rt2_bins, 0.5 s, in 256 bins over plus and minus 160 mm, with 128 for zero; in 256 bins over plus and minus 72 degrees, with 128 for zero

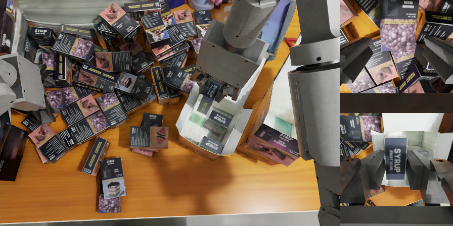R 557 -190 185, 0 0 -100, -47 -88 0, 25. L 584 194 78, 17 3 -99, 97 19 17, 63. Camera 353 -82 728, 28 -3 -96, -2 -100 2

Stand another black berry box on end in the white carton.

0 130 126 110 128 128 128 195 130 128 111 128 128 128 39
